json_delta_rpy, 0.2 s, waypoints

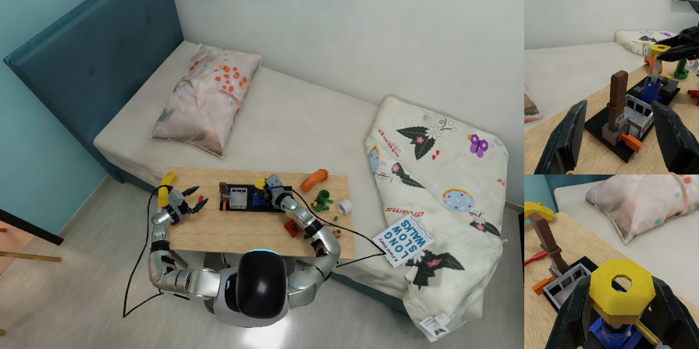R 393 3 247, 65 70 -28, 73 -68 0, 48. L 328 221 263, 68 -73 0, -73 -68 0, 59. Camera -105 -14 1226, 48 1 -87, 6 -100 2

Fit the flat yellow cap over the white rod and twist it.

{"right": {"position": {"x": 0.1, "y": 2.0, "z": 6.9}, "rotation": {"roll": 0.6, "pitch": -1.1, "yaw": 0.2}, "grip": 0.06}, "left": {"position": {"x": 0.0, "y": 0.0, "z": 0.1}, "rotation": {"roll": 0.1, "pitch": 0.0, "yaw": 0.0}, "grip": 0.75}}
